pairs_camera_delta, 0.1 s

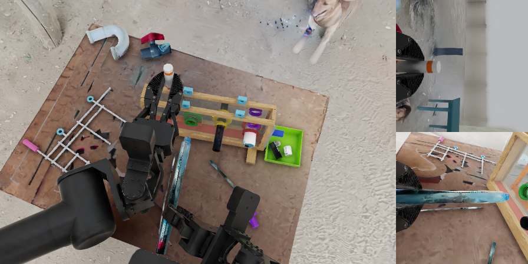R -56 179 749, -52 -23 83, 72 40 56, 22. L -60 -106 683, 19 -89 41, 98 18 -8, 18. Camera 845, 0 -39 -92

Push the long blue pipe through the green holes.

R: position x=+4 y=-3 z=-5 rotation rx=+1.8 ry=-8.4 rz=+4.1 grip=-22 | L: rotation rx=+0.1 ry=+0.1 rz=+0.0 grip=-18
